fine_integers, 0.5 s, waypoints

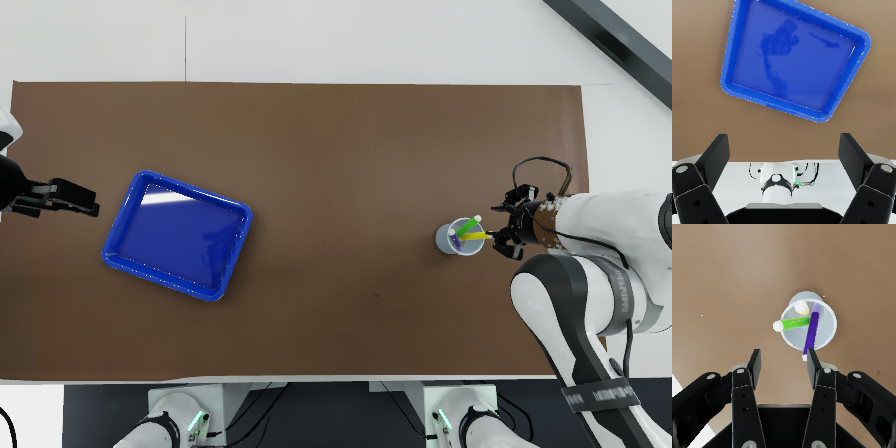R 513 -373 210, 13 6 -99, -96 25 -11, 50. L 516 382 364, -14 -1 -99, 0 -100 1, 87. Camera 442 -23 870, 10 -3 -99, -1 -100 3
51280,-37253,21039,-18485,23712,-474,4990,51585,38207,36410,31270,-53,-2232,8717

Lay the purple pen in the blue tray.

49205,-36415,19155,-13389,26199,-116,4687,51585,38207,36411,31270,-53,-2232,8717
